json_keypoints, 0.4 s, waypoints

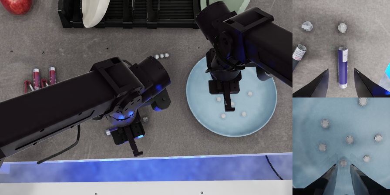R 291 -150 31, -1 0 -100, -100 -2 1, 18. L 199 55 39, 1 1 -100, -94 -34 -1, 31. Camera 2 23 845, 30 -2 -95, -1 -100 2
{"right": {"points": [291.5, -150.1, 150.7, 309.9, -149.9, 30.6, 271.8, -150.8, 30.8]}, "left": {"points": [198.3, 53.9, 158.8, 175.3, 46.3, 38.6, 223.1, 63.5, 39.1]}}

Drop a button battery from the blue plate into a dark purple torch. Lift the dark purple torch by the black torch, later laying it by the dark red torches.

{"right": {"points": [291.8, -148.9, 138.5, 310.4, -148.6, 18.4, 272.1, -149.5, 18.6]}, "left": {"points": [197.4, 52.5, 135.2, 173.5, 45.5, 15.1, 220.9, 62.1, 15.3]}}
